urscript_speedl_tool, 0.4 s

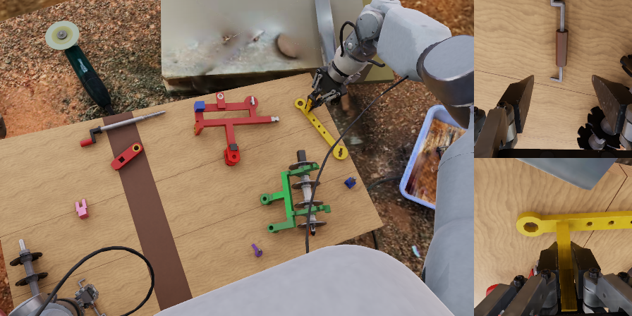R 190 1057 495, -41 87 -29, 57 0 -82, 12. L -347 1026 17, -15 97 20, -80 0 -60, 55. Camera 1213, 0 95 32, 100 0 0

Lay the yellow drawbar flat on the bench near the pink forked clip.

speedl(in_tool([-0.067, 0.000, -0.081, 0.05, -0.07, 0.03]), a=5) # right
rq_move(255) # right
speedl(in_tool([0.000, 0.000, 0.000, 0.00, 0.00, 0.00]), a=5) # left
rq_move(116) # left
